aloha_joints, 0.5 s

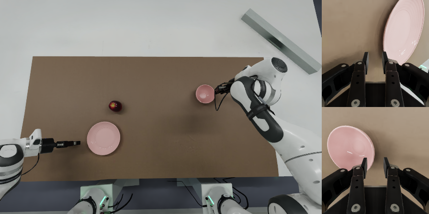R joints -8 26 7 -94 10 118 -9, 665 -373 96, -2 22 -98, 6 -97 -22, 34. L joints 13 -4 14 -145 -40 112 50, 369 465 54, 2 -68 -73, 8 -73 68, 27. Camera 444 -6 887, 16 -2 -99, 0 -100 2
[0.232, -0.065, 0.236, -2.532, -0.691, 1.957, 0.877, 0.31, -0.138, 0.450, 0.121, -1.647, 0.178, 2.056, -0.157, 0.39]

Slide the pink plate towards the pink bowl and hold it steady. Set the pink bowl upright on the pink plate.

[0.245, -0.084, 0.233, -2.549, -0.733, 1.951, 0.928, 0.30, -0.137, 0.444, 0.121, -1.663, 0.197, 2.071, -0.175, 0.39]
